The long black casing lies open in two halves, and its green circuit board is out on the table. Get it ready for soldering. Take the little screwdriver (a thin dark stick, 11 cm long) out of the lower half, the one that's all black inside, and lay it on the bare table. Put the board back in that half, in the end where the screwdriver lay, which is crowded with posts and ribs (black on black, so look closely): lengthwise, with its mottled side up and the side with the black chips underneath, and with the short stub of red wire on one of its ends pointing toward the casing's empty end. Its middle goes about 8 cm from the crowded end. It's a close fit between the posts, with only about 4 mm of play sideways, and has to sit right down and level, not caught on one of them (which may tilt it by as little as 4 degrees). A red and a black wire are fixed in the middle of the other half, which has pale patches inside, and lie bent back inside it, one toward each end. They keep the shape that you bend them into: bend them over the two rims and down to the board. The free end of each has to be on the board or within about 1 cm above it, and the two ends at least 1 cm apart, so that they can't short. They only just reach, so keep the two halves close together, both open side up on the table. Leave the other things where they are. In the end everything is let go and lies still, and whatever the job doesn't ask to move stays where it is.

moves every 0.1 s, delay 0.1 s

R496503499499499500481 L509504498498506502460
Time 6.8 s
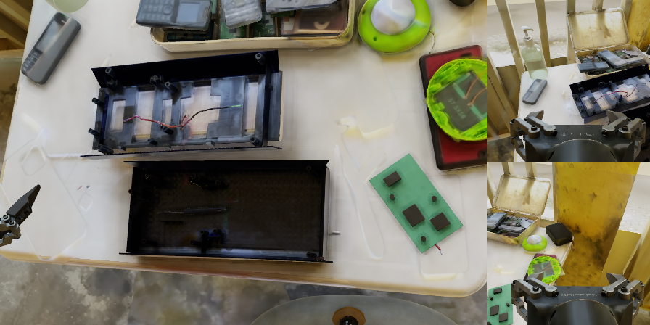C569 R536670294482556581597496524102e524634149 L366671300527561575594500467102e358622152

R492506498498498499482 L518508496496511505460
R486510496496497498487e518486496 L523512494495515507460
R483512495495496498500e523483496 L528512493494517507460e455478520
R476515493493494498500 L528512493494517507460e452476526
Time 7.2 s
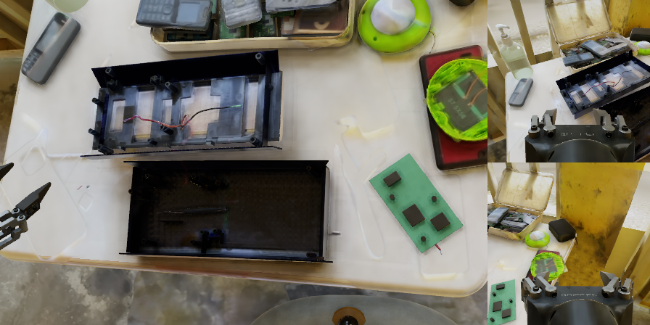C569 R533673293481559578596496527084e528632148 L373674299533567566587504451055e349619156

R474517493493494498500 L528512493494517507469
R472517494493494498500 L527512493494517507484
R473518493492494497500e527491506 L528511494495517507495
R473516495493494497500e531492509 L528511494495517507500e459481547
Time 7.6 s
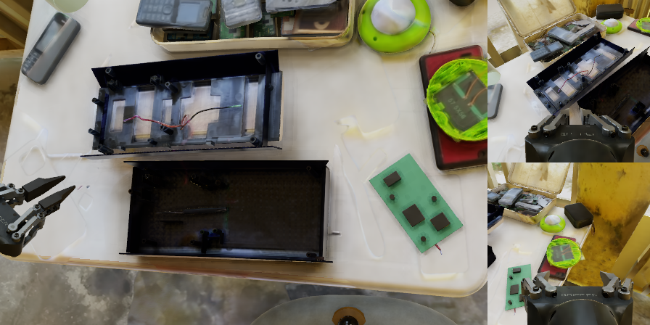C569 R522681290478569569594495535084e538628150 L385680297541577549570508429018e329611172

R471517493493493498500 L528510493494517506500e458477555
R471518493493493498500 L526513492494517507500
R472517494493493498500 L524514494494517508500
R472520489492492497500e578461551 L524514495494517507500
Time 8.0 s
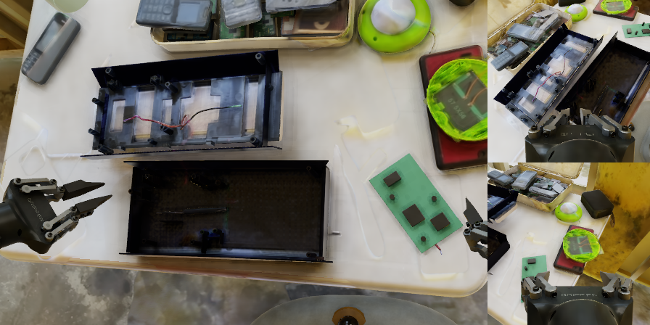C569 R513687289475575561591496541084e553623157 L396684295543584534552507415018e315602193

R472520489492492496500e566470559 L523515497495517507500e477453592
R472520489492492496500 L520517496495517508500e491405630
R474516493493493497500 L516518496495516509500
R484510497496495498500e525490545 L505514497496510507500e524437585
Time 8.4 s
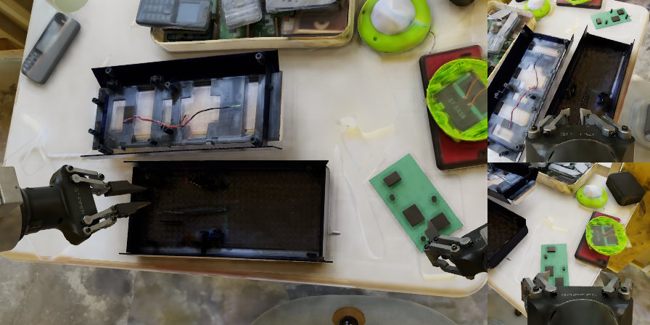C569 R501695284473583549586499550084e577612180 L408690294540590515527504404018e310579236

R490507498497496498500e516494533 L507513497497510505500e524475554
R491508498497497499500 L511512498497510504500
R491507499498497499500 L511511501498509504500
R494505499e507498522 L507508500498506503500
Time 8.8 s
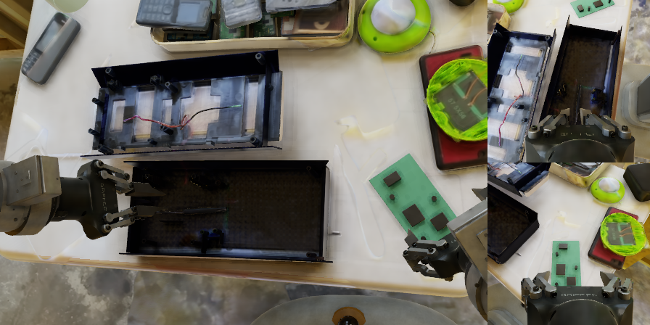C569 R497698283472585544584499554084e583611192 L412694293536593506514501401018e320564262

R496503499499499499500e507496519 L506507500498505502500e520490527
R497503499 L506506500498505502500e520489525
R498502500499499499500 L503506501499504503500
R498502500e504497513 L503505500499503502500
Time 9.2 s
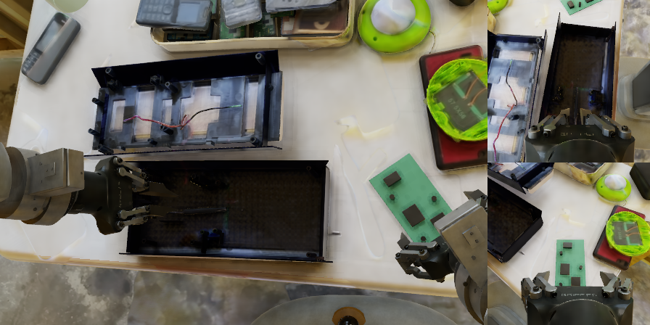C569 R495699283473586543583499555084e585611197 L415696293533594502508499400018e327561272

R498501501e505495515 L503505500499503501500
R499502500499499499500 L503505500499504501500e515494515
R499502500 L504505500499504502500e517493517
R499501502e504495512 L501503501
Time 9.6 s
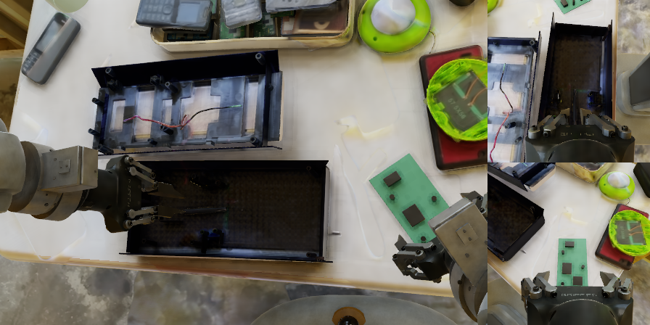C569 R494700283473587541583499556084e586610201 L417698292531595498502497400018e331560277

Re505493512
R502500501
hold
hold
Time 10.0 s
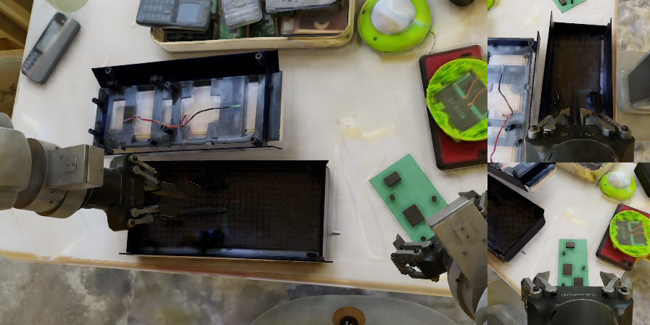C569 R494700283473587541583499556084e587609204 L417699293530595498501497400018e333559279

hold
hold
hold
hold
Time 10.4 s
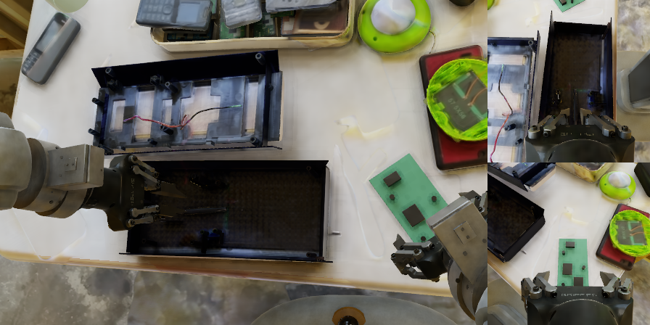C569 R494700283473587541583499556084e586610203 L417699293530595498501497400018e334560280

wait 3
R500510499 L501509500
R500517499 L501517499
R499516498 L500515499
R499512499e501501509 L500511500
R499511499e502498511 L501510501
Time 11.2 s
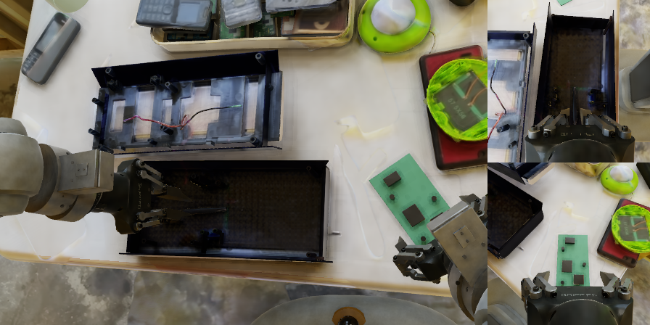C569 R494705282473587541583499556084e586612203 L417704292530595498502497400018e335563282

R502511499 L501510499
R501508500 L501508500
R499506500 L501506500
R499506500e501499508 L501506501
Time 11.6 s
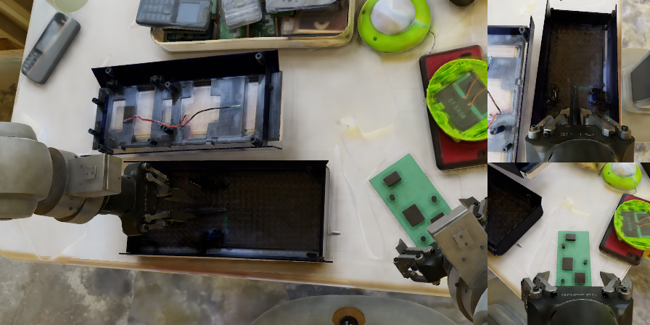C569 R494709282473587541583499556084e586612206 L417708292530595498502497400018e336565284

R499506500e502498509 L501506500
R502506500 L500506500
R501506500 L500505500
R501504500 L501502501
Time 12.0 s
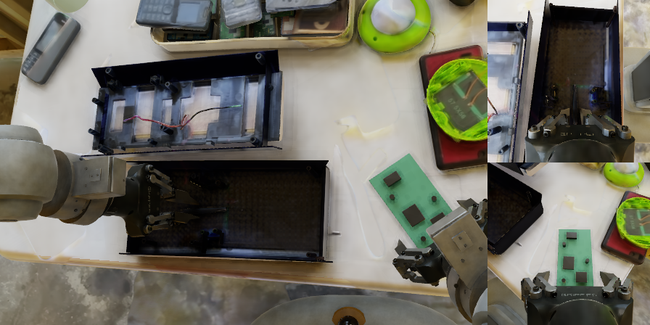C569 R494711282473587541583499556084e586612208 L417710292530595498502497400018e337567285

hold
R499501500500499500460 L500501500500500499482
R499501500500499500460 L500501500500500500482
R499501500500500500460 L499500499500499500490
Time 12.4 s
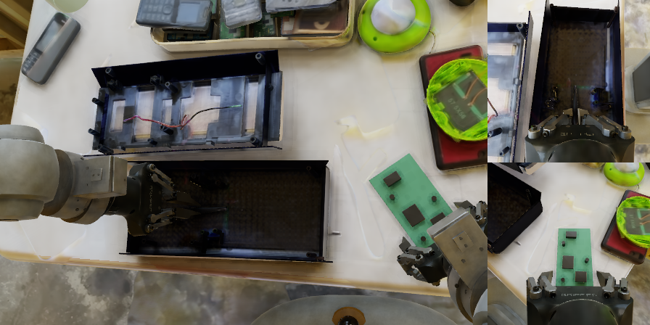C569 R494711282473587541583499556056e586612208 L417711293531595498501497400007e337567285

R500501500499500500460 L499500499500500500493
R500501499499500500460 L499500499500500500493
R501501499500500500460 L500500499500500500493
hold
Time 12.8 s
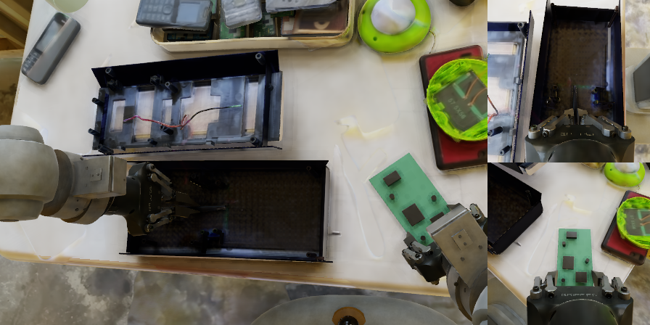C569 R494711282473587541583499556056e586612208 L417711293531595498502498400007e337567285

hold
hold
hold
R500501499499500500514 L500490499
R500501499500500500513 L500481499
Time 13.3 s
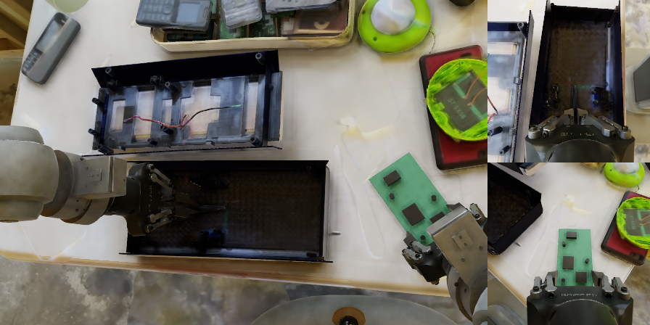C569 R494711282473587541583499556056e586612208 L417710292530595498502497400007e336566284

R500501499500500500511 L501470502
L499464502
Re502496508 L500468502
Re503495510 L487479502501504499493
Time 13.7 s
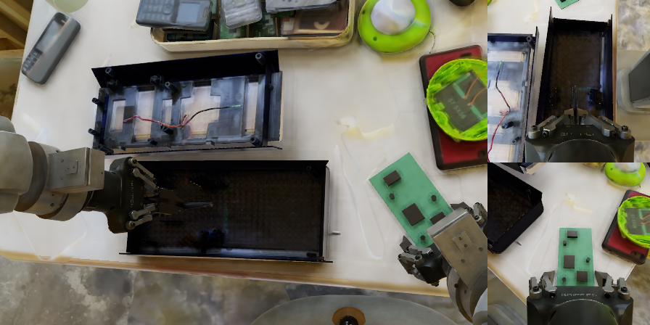C569 R494711282472587541583500556068e586612208 L416697292530595498502497400007e332558277

R501500501 L473486503500508500493
R501501501 L471490506500506500493
L470495510501506500493
L466499508501507500493
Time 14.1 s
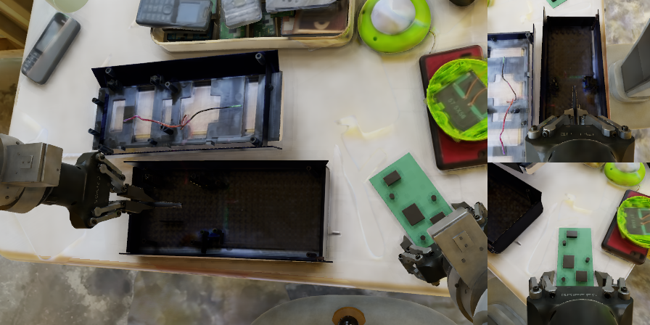C569 R494711282472587541583500556068e587611210 L405693292530595494490496401007e327553268

R500502501 L466500509501506500493
Re502497509 L466499508501506500493
Re502496510 L464499509501507500493
R502501499 L466499509501507500493
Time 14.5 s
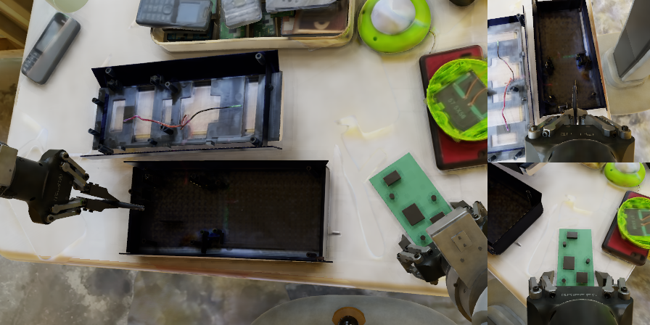C569 R493711282472587541583499556069e587611211 L393693293530595491481497402007e324551262

R502501499 L465501509501507500493e490503485
R501501499 L464503509501507500493e490506485
R501501499 L467504509501506500493
R501501499499500499460 L478514508501504501493
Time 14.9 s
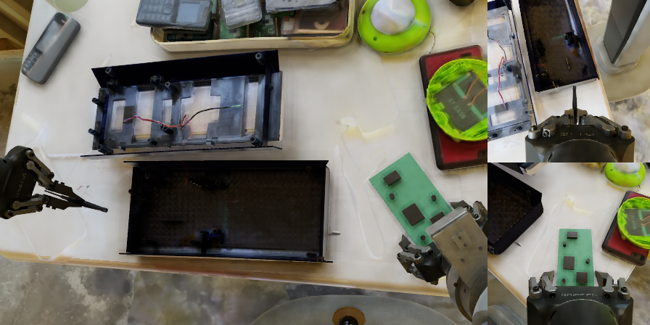C569 R493711282472587541583500556069e587610212 L378695294529595487469497405007e321552258

R501501499499500499460 L487522506
R500500500500500500460 L500500500
R500500500500500500460 L500500500
R500500500500500500460 L501503502
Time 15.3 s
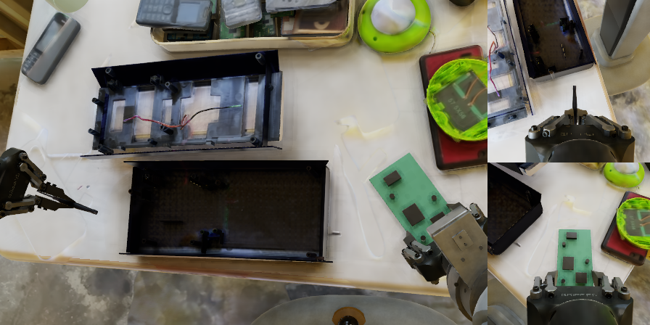C569 R494711283472587542583499556056e587610212 L376698295528595488467497405007e321553258

R500500500500500500460 L499505499
L500499504
L500499504
L500499504
R500500500500500500509 L499508506
